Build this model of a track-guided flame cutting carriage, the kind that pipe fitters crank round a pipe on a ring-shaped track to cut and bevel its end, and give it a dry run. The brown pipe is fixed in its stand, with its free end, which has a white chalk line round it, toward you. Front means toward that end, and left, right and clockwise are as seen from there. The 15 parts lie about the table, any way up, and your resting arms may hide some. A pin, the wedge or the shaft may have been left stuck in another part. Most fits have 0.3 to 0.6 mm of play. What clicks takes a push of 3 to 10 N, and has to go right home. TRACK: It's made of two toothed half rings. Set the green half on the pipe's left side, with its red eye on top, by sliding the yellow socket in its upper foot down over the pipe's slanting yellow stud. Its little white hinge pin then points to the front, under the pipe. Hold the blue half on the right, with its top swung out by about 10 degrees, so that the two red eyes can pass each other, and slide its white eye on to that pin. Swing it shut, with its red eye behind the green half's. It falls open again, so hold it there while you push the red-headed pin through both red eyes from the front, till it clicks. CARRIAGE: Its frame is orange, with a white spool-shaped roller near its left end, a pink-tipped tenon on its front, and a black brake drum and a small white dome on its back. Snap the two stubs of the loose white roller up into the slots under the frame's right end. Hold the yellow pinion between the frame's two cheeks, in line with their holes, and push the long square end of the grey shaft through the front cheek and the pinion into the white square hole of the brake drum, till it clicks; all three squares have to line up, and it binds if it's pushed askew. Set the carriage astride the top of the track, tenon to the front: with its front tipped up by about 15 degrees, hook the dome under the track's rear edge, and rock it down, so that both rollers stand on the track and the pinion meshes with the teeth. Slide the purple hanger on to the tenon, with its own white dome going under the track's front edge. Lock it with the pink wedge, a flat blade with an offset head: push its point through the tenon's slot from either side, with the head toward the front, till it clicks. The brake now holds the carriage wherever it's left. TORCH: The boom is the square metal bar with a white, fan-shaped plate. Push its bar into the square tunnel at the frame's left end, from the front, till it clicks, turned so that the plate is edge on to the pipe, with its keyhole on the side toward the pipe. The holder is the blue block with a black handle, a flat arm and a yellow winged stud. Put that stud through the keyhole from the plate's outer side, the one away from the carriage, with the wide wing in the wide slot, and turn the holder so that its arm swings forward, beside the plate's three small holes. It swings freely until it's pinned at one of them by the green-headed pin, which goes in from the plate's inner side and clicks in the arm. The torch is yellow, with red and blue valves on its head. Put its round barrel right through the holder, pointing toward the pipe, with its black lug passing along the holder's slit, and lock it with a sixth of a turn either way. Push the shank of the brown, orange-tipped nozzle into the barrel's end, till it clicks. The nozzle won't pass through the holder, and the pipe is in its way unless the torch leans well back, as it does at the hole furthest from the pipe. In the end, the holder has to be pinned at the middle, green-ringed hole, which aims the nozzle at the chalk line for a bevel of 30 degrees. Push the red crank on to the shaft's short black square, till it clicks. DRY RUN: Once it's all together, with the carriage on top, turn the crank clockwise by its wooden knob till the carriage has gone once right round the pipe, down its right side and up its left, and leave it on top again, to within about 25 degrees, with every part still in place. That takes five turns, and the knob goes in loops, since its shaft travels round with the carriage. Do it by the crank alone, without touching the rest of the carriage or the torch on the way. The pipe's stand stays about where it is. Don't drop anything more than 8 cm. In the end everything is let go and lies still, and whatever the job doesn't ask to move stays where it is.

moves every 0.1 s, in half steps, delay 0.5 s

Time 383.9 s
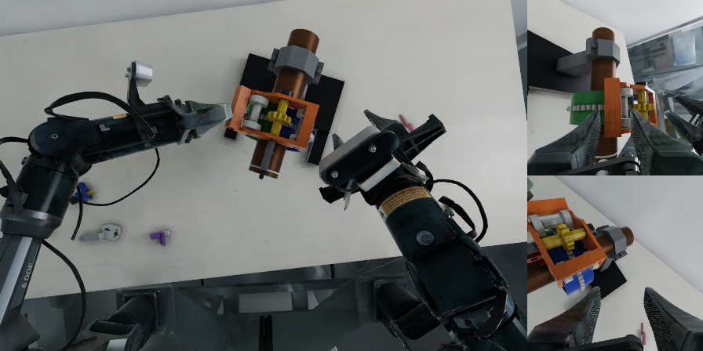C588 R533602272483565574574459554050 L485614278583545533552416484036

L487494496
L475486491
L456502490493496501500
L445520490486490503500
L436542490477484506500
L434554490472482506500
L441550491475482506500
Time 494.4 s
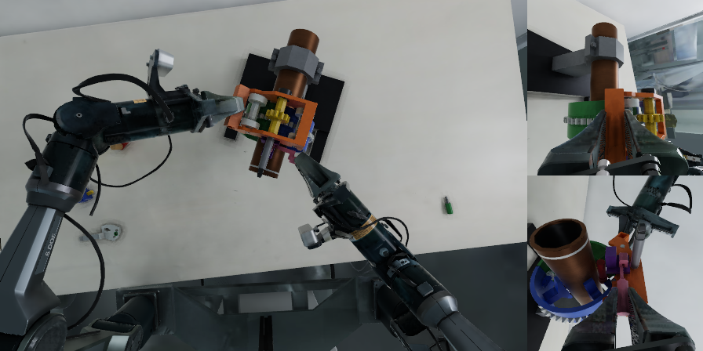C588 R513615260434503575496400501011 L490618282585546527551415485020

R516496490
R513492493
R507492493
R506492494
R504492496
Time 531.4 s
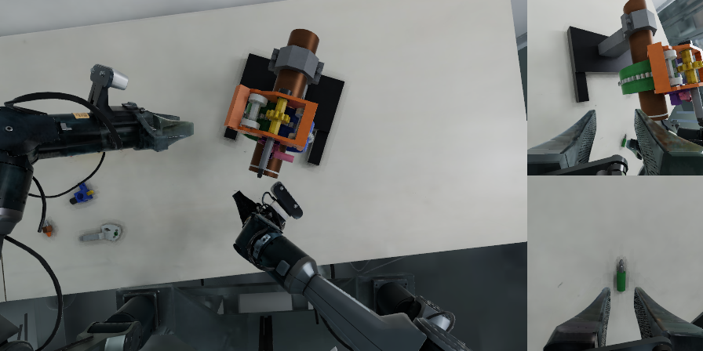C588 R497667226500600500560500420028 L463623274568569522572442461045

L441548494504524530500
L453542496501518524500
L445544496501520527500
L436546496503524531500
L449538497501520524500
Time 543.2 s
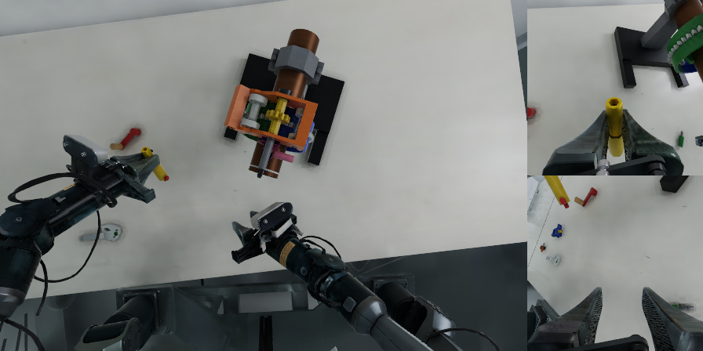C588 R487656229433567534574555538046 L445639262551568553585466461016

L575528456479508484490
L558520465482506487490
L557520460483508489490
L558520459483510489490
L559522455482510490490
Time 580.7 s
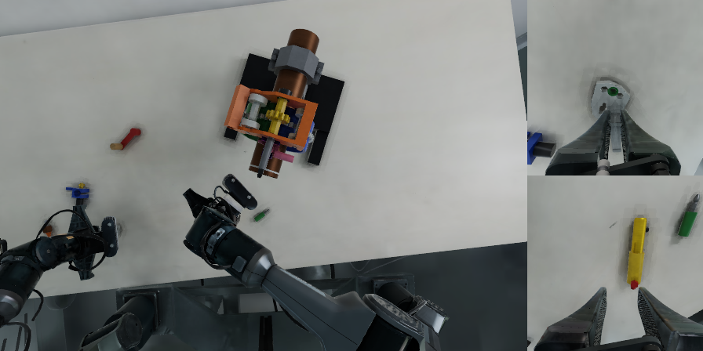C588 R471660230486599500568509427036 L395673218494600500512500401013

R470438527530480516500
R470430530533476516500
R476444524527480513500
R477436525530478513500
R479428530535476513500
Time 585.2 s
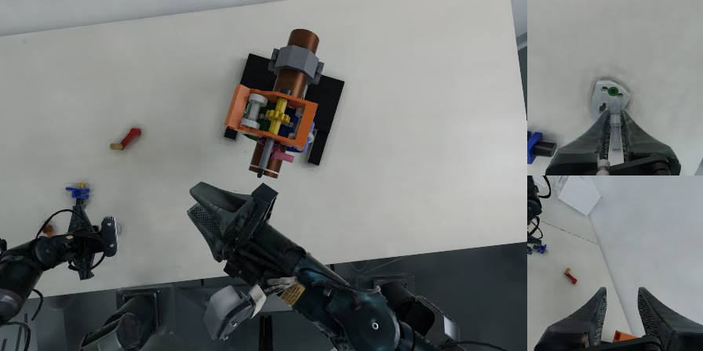C588 R478584245419521555526428564036 L394673218494600500512500401013

R509534480516484484500
R506528483513486487500
R506524486508490492500
R507522487508490492500
R506520489507492493500
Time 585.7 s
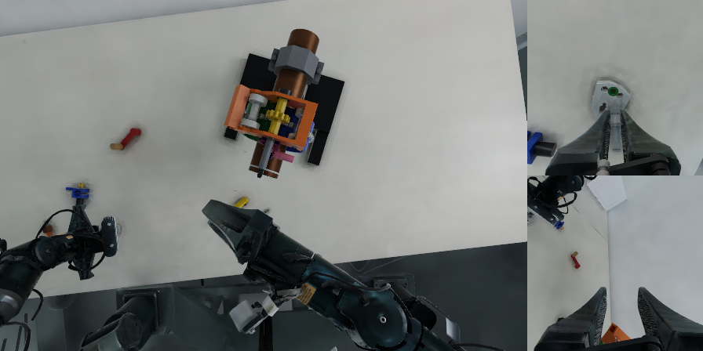C588 R480592240416525548500412548036 L394673218494600500512500401013

R506518489503492494500
R506520489504492493500
R504516490503492494500
R501512493
R501508496
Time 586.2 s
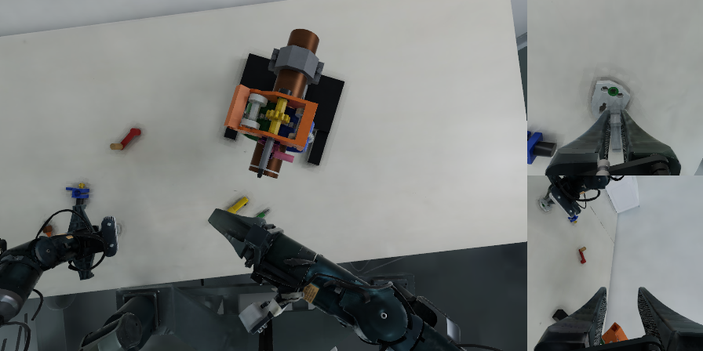C588 R481597237415529544489408538036 L394673218494600500512500401013

R501506496
R501506499
R500506497
R500506497
R501504499
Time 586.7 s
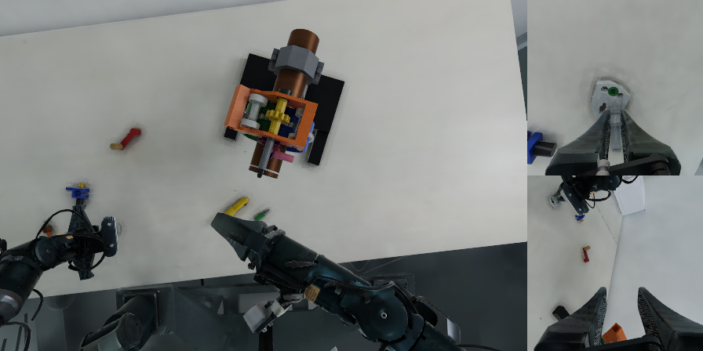C588 R482599235414531541483407534036 L394673218494600500512500401013

hold
hold
hold
hold
R504526487508492492500
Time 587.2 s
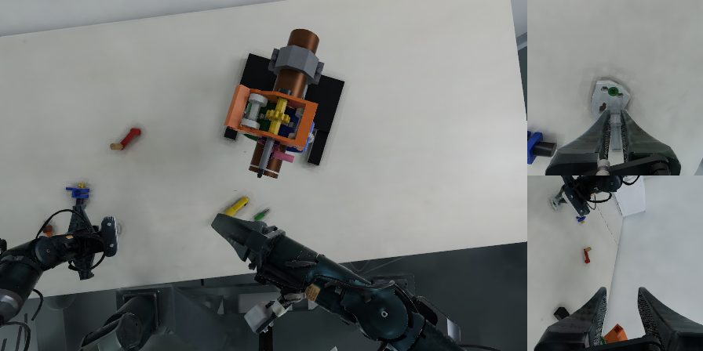C588 R482600235414531540483408534036 L394673218494600500512500401013

R511552475517482480500
R516572465523474472500 L500486500
R517576463523470472500 L500472500
R511554472518476479500 L500472500
R511556472517476480500 L501464501501498499490
R510566470514476477500 L503462503503496500490
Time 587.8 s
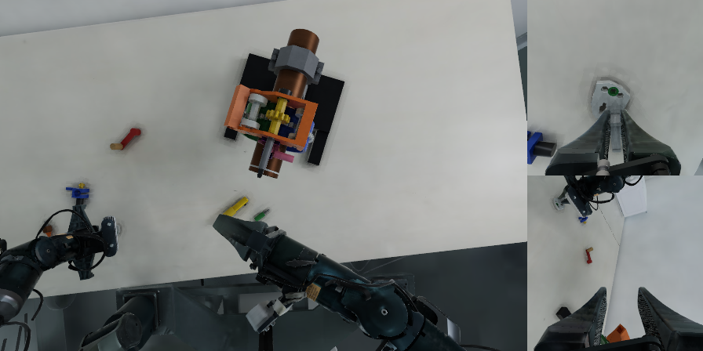C588 R483602234414533539480408533036 L394673218494600500512500401013

R510566470513476479500 L506464503503494500490
R510574470509476477500 L516476504503484494490
R510582470506476477500 L527486507503474492490
R510590467503476475500 L535492510504468490490
R506564477501482482500 L525492509504474493490
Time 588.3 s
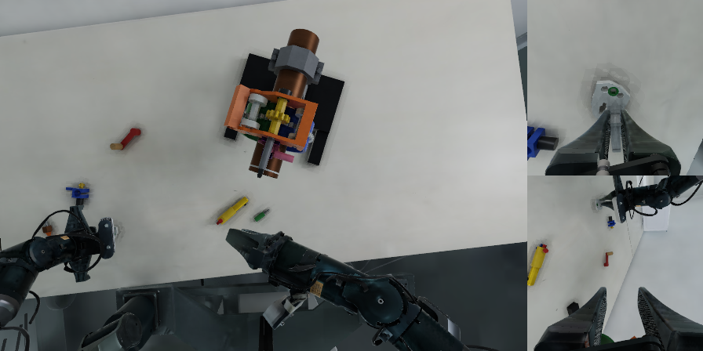C588 R486615227414542528461409517036 L394670217494600498511499401013

R501564479497484483500 L527494507504474493490
R497572477494484483500 L531494506503472492490
R497588475492484480500 L537496506501468490490
R499570479493486484500 L530496501501474490490
R497540486494492492500 L538496501500468489490
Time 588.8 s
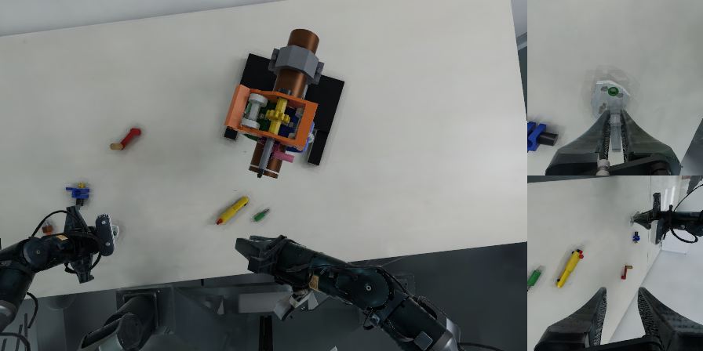C588 R488630220418554517446416506036 L398668218497600498522499402013

R496518490497496497500 L549498501499460484490
R497510492 L558500501496452482490
R497508492 L561500499494450480490
R497508492 L564500496492448480490
R497508494 L565500494490448482490
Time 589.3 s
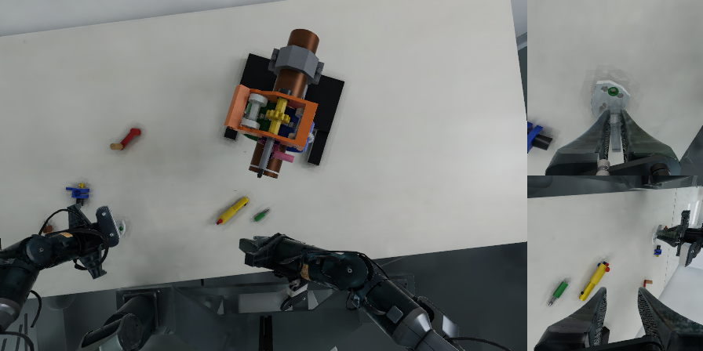C588 R488643217423563508437423505036 L402668219502600500538499407013

R499506496 L564500493489448480490
R500504497 L562500494487448479490
L562498494486450480490
L564496493486450480490
L562494492483450480490
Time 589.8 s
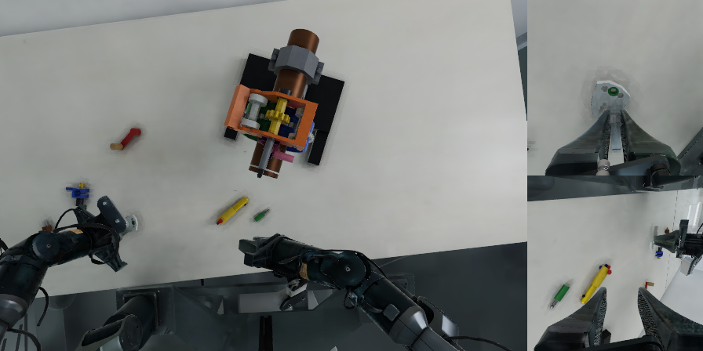C588 R488644217423564507437423505036 L412668220512599501564493423013

L562494492483450480490
L562494492482450482490
L562492492480452480490
L561492490479452482490
L561490490477452480490
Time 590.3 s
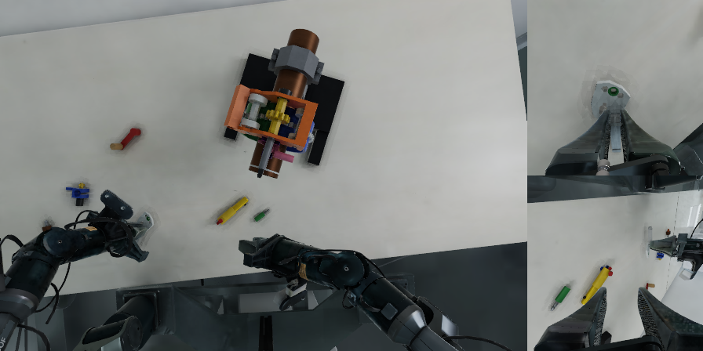C588 R488645216423564506436423504036 L423668220523597500584480450013

L559490489476452482490
L559488489476452482490
L559488489473454482490
L559486489473454482490
L558486487473456482490
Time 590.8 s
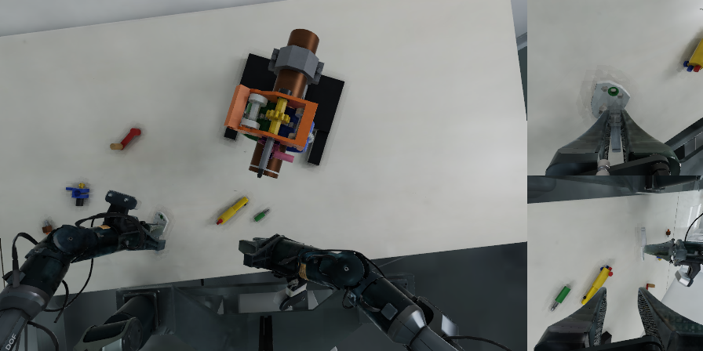C588 R488645216423564506436423504036 L433668220533594499592468478013

L557484489472456483490
L557484489470456482490
L557484489469456483490
L555482487469456483490
L555482487467458482490
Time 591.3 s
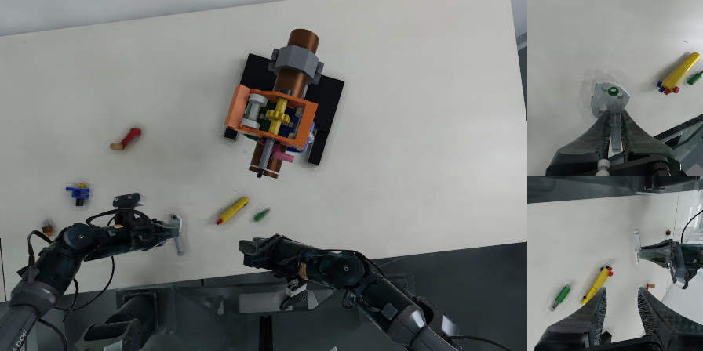C588 R488645216423564506436423504036 L445666220544590497589457517013

L552480487467458482490
L552480487466458483490
L552480487466460483490
L551480486463460483490
L551478486463460483490
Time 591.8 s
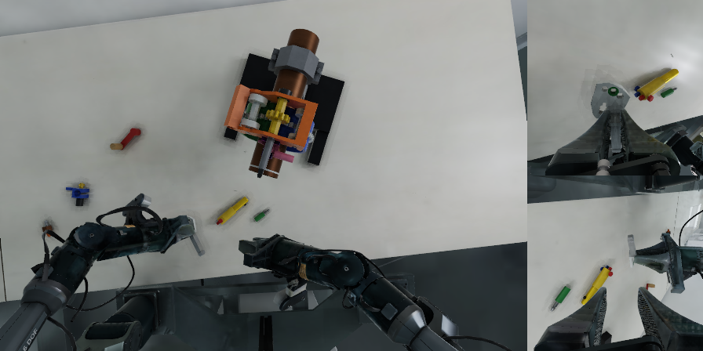C588 R488645216423564506436423504036 L455664219553585496575456550013

L551478486463462483490
L550476487463462483490
L547476487460464483490
L534480489472474486490
L531482489475478489490
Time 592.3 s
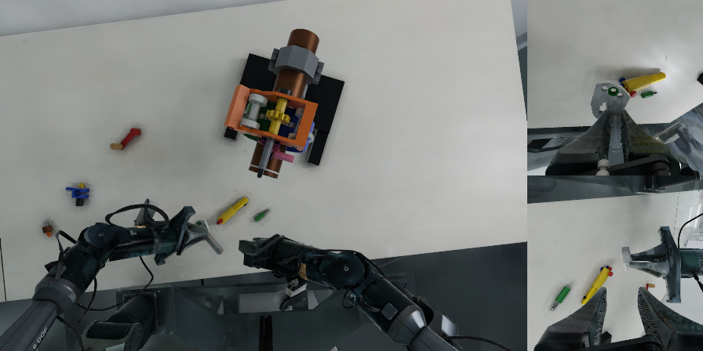C588 R488645216423564506436423504036 L464661218561579495555462574013

L531482489477478489490
L531482489475478489490
L523484489480484489490
L521484490482486490490
L523484489482486490490
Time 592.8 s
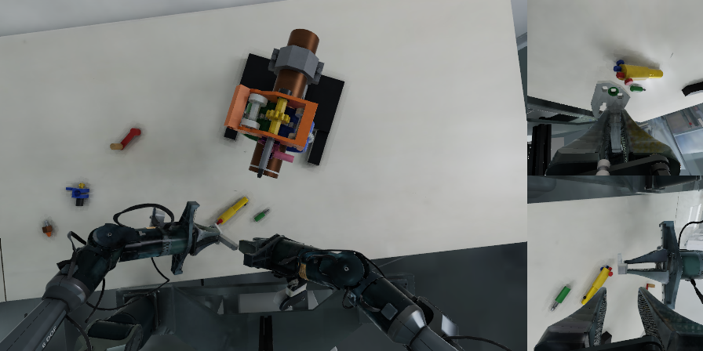C588 R488645216423564506436423504036 L472658218568573494531479593013

L525484489479484490490
L525482489479484490490
L521484487482488490490
L516486490487492493490
L510488490493496493490
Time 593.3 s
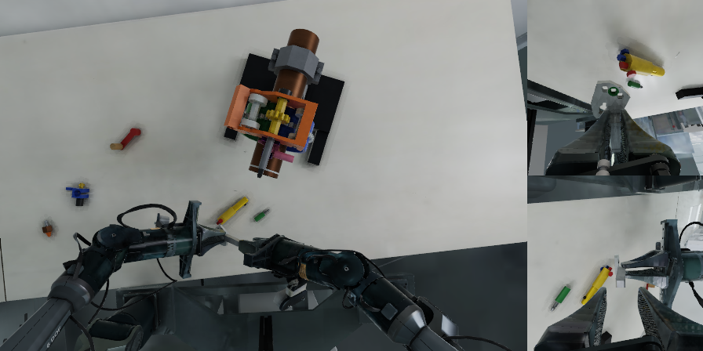C588 R488645216423564506436423504036 L476657218572569494519489598013

L510490490494498494490
L508490492497498494490
L508490492497500494490
L507490493
L504492496
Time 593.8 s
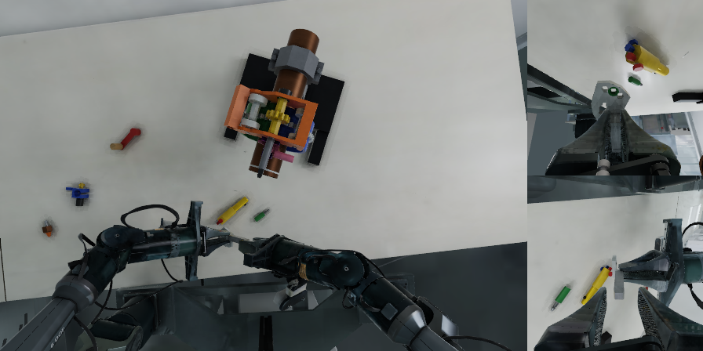C588 R488645216423564506436423504036 L479656218574567494510497599013

L503496497
hold
hold
hold
hold
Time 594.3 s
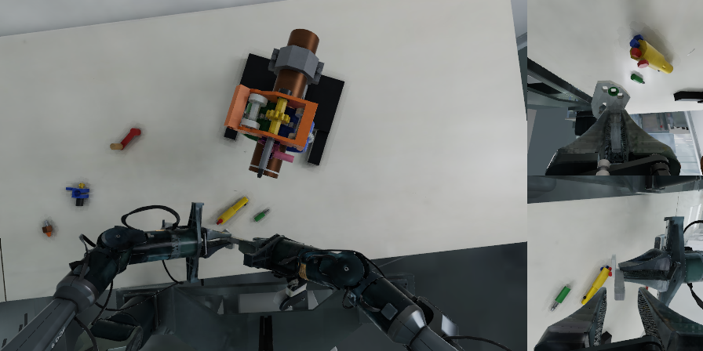C588 R488645216423564506436423504036 L480655217575565493510499600013

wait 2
R492510500500498500500
R483518500
R484516501
R480510503
R479506504
R479502504
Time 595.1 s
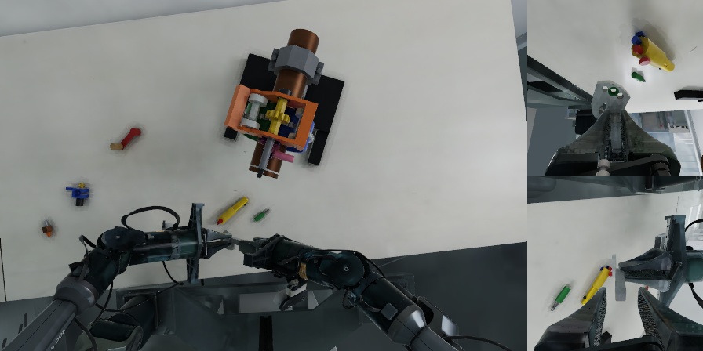C588 R488645216423564506436423505036 L480655216576565493510499600013

R480500506
R482500507
R479502507
R483498508
R484496507504498501500
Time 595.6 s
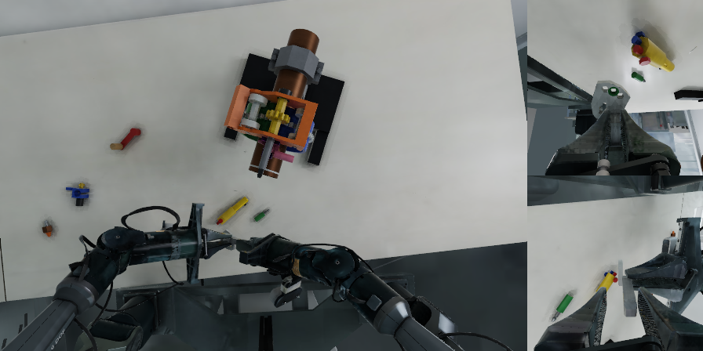C588 R486650215424565505435424505036 L480655216576565493510499600013

R487496507
R487496507
R487496507
R489494506
R490494507
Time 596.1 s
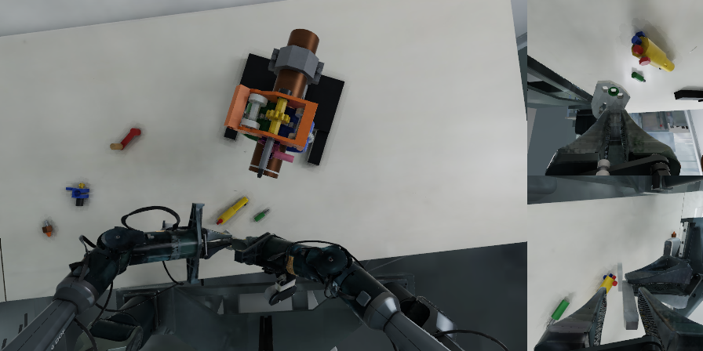C588 R483651215424565504435424505036 L480655216576565493510499600013

R492494506
R493492507
R493492507503498503464
R494494506503500503464
R497498503501500501479
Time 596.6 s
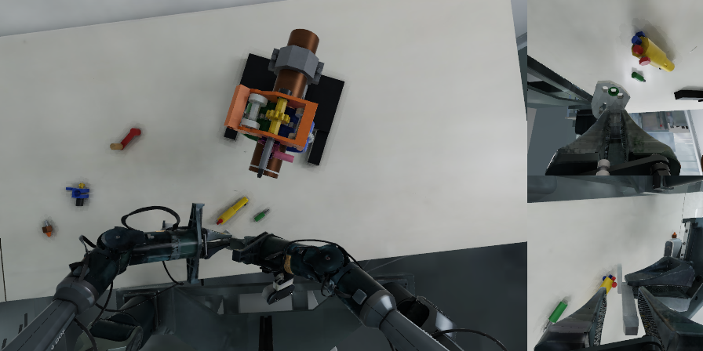C588 R483652215424565504435424505036 L480655216576565493510499600013

R500500500503500500490
R500500503500500500490
R501500501500500500490
hold
hold
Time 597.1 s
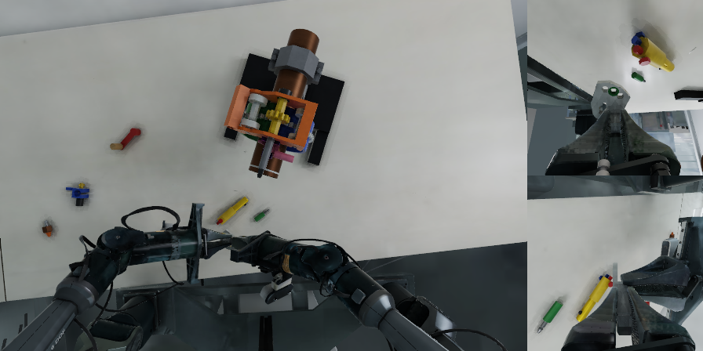C588 R482651216423564504436423504012 L480655216576565493510499600013

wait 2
L500498500499500499515
L500498500499500499515
L500498500500500500511
hold
L497502503
L497502503
L484492504
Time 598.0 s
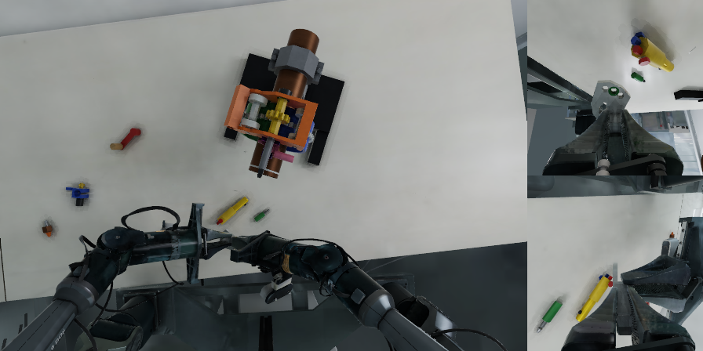C588 R481651216423564504436423504011 L480654216576565493510499599021

L469482506
L460474503
L459468501
L473476501
L487486501
L496494501
L499494504
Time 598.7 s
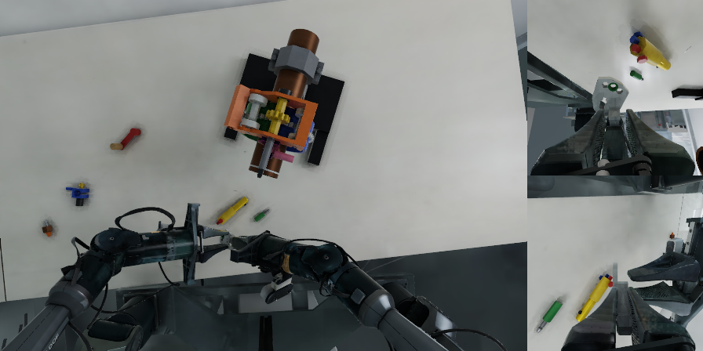C588 R481651216423564504436423503012 L478653217576565494509499600026

L499496504
L499496504
L500496503
hold
hold
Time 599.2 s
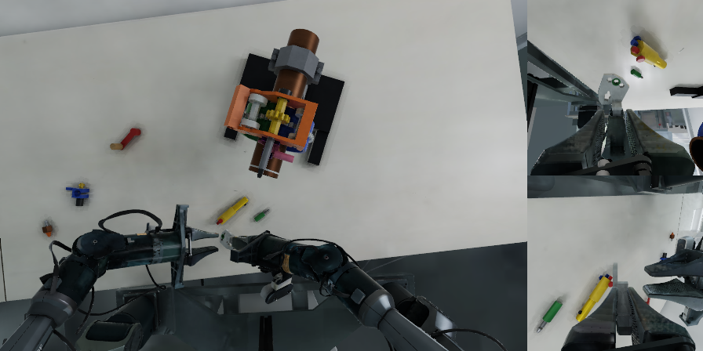C588 R481651216423564504436423503012 L473650216576565493509500600026

hold
hold
L473506499506508514516
L445510499513516527516
L422516501517518537507
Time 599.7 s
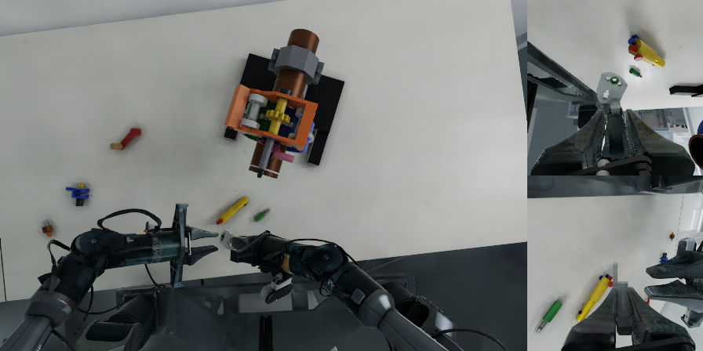C588 R481651216423564504436423503012 L473649217576565493510499600026

L411522504517516540500
L432518506511508531500
L432520511511504531500
L425522518514502534500
L426522520514502531500
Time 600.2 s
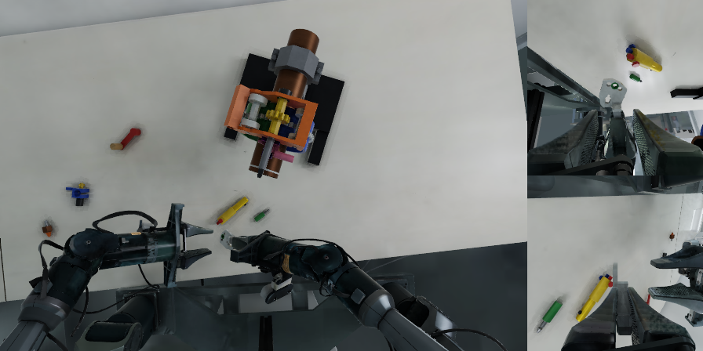C588 R481651216423564504436423503012 L470649217572569492514497599041

L421524523516502533500
L415524523516502533500
L417522524516500533500
L414520524516500533500
L411518524517502534500
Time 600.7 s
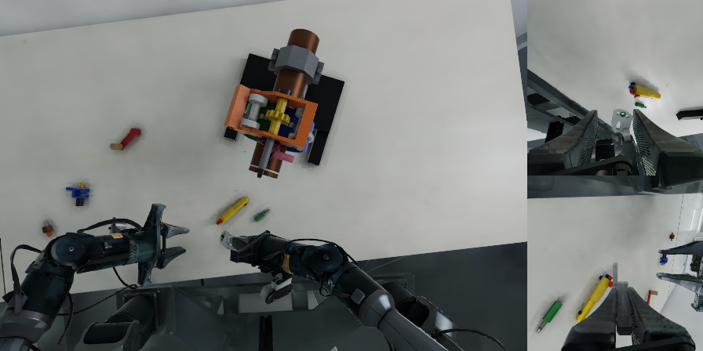C588 R481651216423564504436423503012 L454653217552585494524493597042

L407518525517502534500
L405516524516502535500
L405514521514504534500
L404514520514504534500
L432510517513504524500
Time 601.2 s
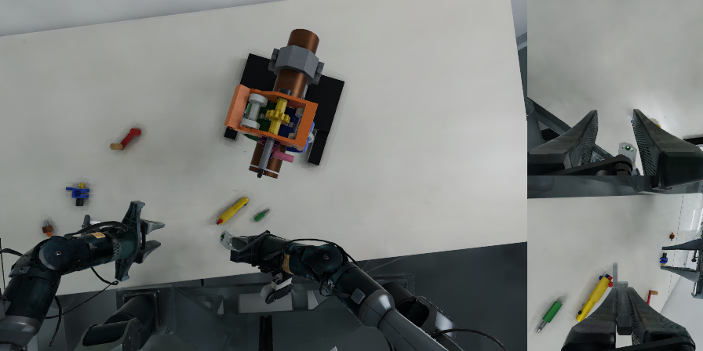C588 R481651216423564504436423503012 L439657220535594500527490596042

L432508514511506525500
L425510510510508527500
L409510508511508531500
L435510506508508523500
L436510501507510524500
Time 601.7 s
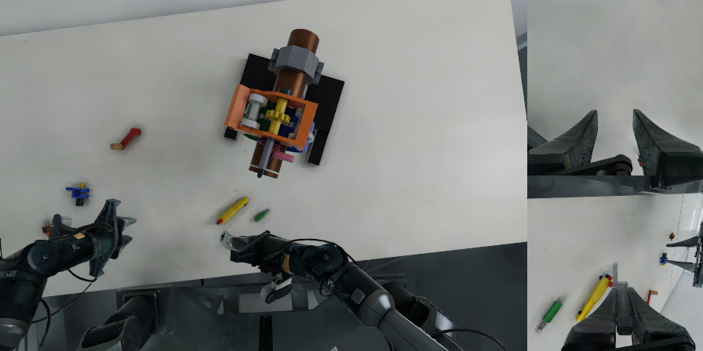C588 R481651216423564504436423503012 L421660222513599507530490595042

L428512498506510525500
L414512498506512531500
L411508498507516533500
L409506497506518534500
L418504497506518531500
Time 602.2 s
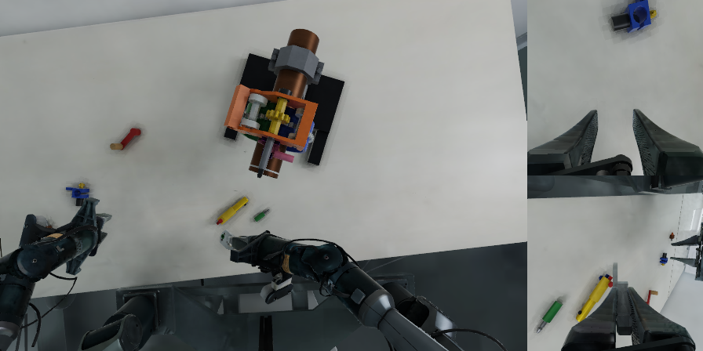C588 R481651216423564504436423503012 L406661225496599514534488593042

L418504497506520531500
L417502496506524534500
L431504496504524530500
L432502494504528530500
L429502494504534533500
